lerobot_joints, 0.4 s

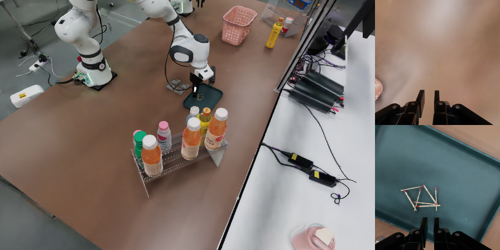R joints 10 29 5 -119 -4 148 -5, 562 -359 39, -1 2 -100, 40 -92 -2, 12. L joints -58 -9 4 -129 0 125 2, 320 124 292, 4 -7 -100, -80 -60 1, 18. Camera 888 -1139 884, -24 54 -81, 87 49 6
{"right_j1.pos": 10.2, "right_j2.pos": 29.2, "right_j3.pos": 5.0, "right_j4.pos": -119.3, "right_j5.pos": -3.5, "right_j6.pos": 148.3, "right_j7.pos": -5.2, "right_grip.pos": 14, "left_j1.pos": -57.9, "left_j2.pos": -9.1, "left_j3.pos": 4.4, "left_j4.pos": -129.4, "left_j5.pos": 0.1, "left_j6.pos": 124.6, "left_j7.pos": 1.9, "left_grip.pos": 21}

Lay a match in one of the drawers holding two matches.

{"right_j1.pos": 11.1, "right_j2.pos": 33.1, "right_j3.pos": 3.7, "right_j4.pos": -116.4, "right_j5.pos": -5.2, "right_j6.pos": 149.1, "right_j7.pos": -4.4, "right_grip.pos": 15, "left_j1.pos": -57.9, "left_j2.pos": -9.1, "left_j3.pos": 4.4, "left_j4.pos": -129.4, "left_j5.pos": 0.1, "left_j6.pos": 124.6, "left_j7.pos": 1.9, "left_grip.pos": 20}
